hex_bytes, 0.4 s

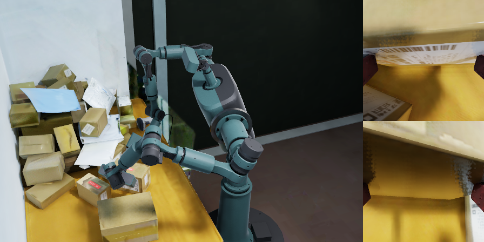R -231 1272 1476, -45 67 -59, -89 -33 31, 86. L -271 1267 1364, 5 81 58, 93 17 -31, 86. Base. Head 0 72. Camera 1350, 0 56 83, 100 0 0

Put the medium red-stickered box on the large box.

88585076580F7CC81000086C7DD74580C7C481C001800800800800800
